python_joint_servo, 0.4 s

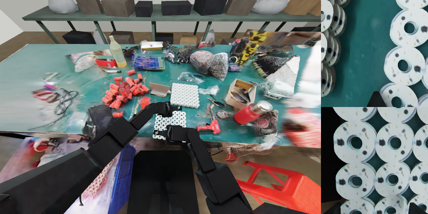R joints 7 0 20 -102 14 64 72, 352 -31 18, 19 16 -97, 98 -11 18, 57. L joints 23 -6 -45 73 -16 -40 -33, 535 -54 13, 39 -45 -80, -91 -5 -42, 0. Torso joints 40. Base. Camera 220 23 598, 50 0 -86, 0 -100 0
right.servo_j([0.123, 0.005, 0.349, -1.789, 0.242, 1.117, 1.250])
right.gripper.move(0.057)
left.servo_j([0.407, -0.109, -0.784, 1.270, -0.285, -0.692, -0.579])
left.gripper.move(0.000)
torso.move(0.040)
base.move(0.000, 0.000, 0.000)

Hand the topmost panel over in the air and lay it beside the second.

right.servo_j([0.123, 0.006, 0.348, -1.789, 0.238, 1.119, 1.259])
right.gripper.move(0.058)
left.servo_j([0.358, -0.139, -0.804, 1.296, -0.308, -0.681, -0.569])
